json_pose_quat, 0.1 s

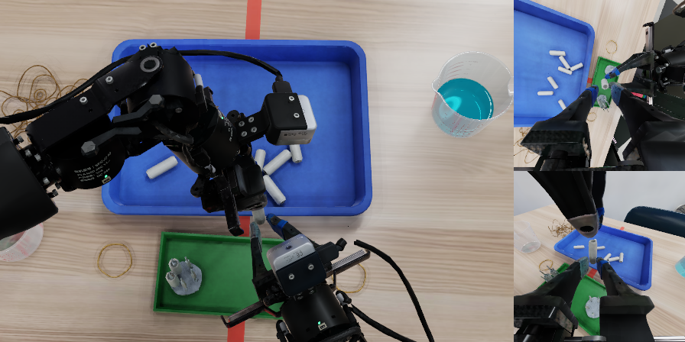R 254 -32 126, 84 48 -27, 51 -86 2, 12. L 276 -21 167, -14 -40 -91, -93 -26 25, 21. Camera 53 -39 900, 32 2 -95, 7 -100 0
{"right": {"position": [0.254, -0.032, 0.126], "rotation": [0.149, -0.766, -0.215, -0.588], "gripper": 0.012}, "left": {"position": [0.276, -0.021, 0.167], "rotation": [0.207, 0.790, -0.573, 0.065], "gripper": 0.021}}

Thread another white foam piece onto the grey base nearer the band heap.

{"right": {"rotation": [0.150, -0.765, -0.215, -0.588], "gripper": 0.008}, "left": {"position": [0.274, -0.023, 0.160], "rotation": [0.208, 0.789, -0.575, 0.062]}}
